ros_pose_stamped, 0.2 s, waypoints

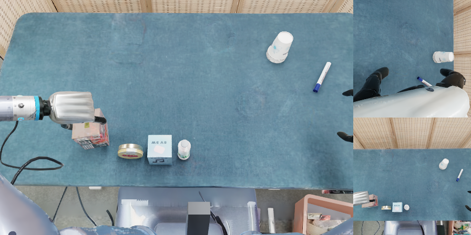R 323 -374 238, 51 40 -76, 82 3 57, 91, tips -2 79 136, -9 155 141, -21 78 98, -34 85 78, -49 82 68. L 317 298 148, 1 0 -100, 19 -98 0, 69, tips -11 82 132, 0 140 143, 12 81 93, 28 85 80, 45 83 72. Camera 24 35 876, 40 1 -91, 3 -100 0
right_pose: {position: {x: 0.3228, y: -0.3735, z: 0.2384}, orientation: {x: 0.609, y: 0.713, z: 0.341, w: 0.069}}
right_gripper: {position: 0.0910}
right_thumb: {thumb_x: -0.0017, thumb_y: 0.0791, thumb_z: 0.1357}
right_index: {index_x: -0.0090, index_y: 0.1545, index_z: 0.1411}
right_middle: {middle_x: -0.0209, middle_y: 0.0776, middle_z: 0.0984}
right_ring: {ring_x: -0.0338, ring_y: 0.0848, ring_z: 0.0780}
right_little: {little_x: -0.0495, little_y: 0.0819, little_z: 0.0685}
left_pose: {position: {x: 0.3172, y: 0.2978, z: 0.1481}, orientation: {x: 0.995, y: 0.097, z: 0.003, w: 0.000}}
left_gripper: {position: 0.0685}
left_thumb: {thumb_x: -0.0113, thumb_y: 0.0818, thumb_z: 0.1322}
left_index: {index_x: -0.0001, index_y: 0.1404, index_z: 0.1429}
left_middle: {middle_x: 0.0122, middle_y: 0.0806, middle_z: 0.0931}
left_ring: {ring_x: 0.0279, ring_y: 0.0854, ring_z: 0.0799}
left_little: {little_x: 0.0446, little_y: 0.0830, little_z: 0.0715}

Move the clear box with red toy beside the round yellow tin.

right_pose: {position: {x: 0.3229, y: -0.3734, z: 0.2382}, orientation: {x: 0.609, y: 0.713, z: 0.341, w: 0.069}}
right_gripper: {position: 0.0958}
right_thumb: {thumb_x: -0.0016, thumb_y: 0.0799, thumb_z: 0.1351}
right_index: {index_x: -0.0090, index_y: 0.1538, index_z: 0.1412}
left_pose: {position: {x: 0.3003, y: 0.2967, z: 0.1402}, orientation: {x: 0.997, y: 0.072, z: 0.000, w: -0.001}}
left_gripper: {position: 0.0496}
left_thumb: {thumb_x: -0.0113, thumb_y: 0.0815, thumb_z: 0.1324}
left_index: {index_x: 0.0000, index_y: 0.1401, index_z: 0.1429}
